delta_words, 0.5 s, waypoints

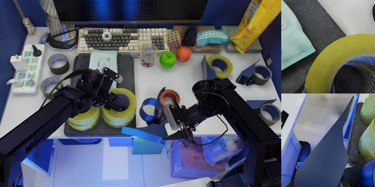R 117 696 271, -78 57 -27, -33 -1 94, 41. L -73 739 425, 34 79 51, 83 -1 -55, 28. Camera 858, 5 86 51, 100 -6 0

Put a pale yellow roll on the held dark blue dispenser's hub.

R right 0 tipaway 0 close 41 L right 7 up 129 near 37 tipnear 1 cw 3 tipleft 2 close 28
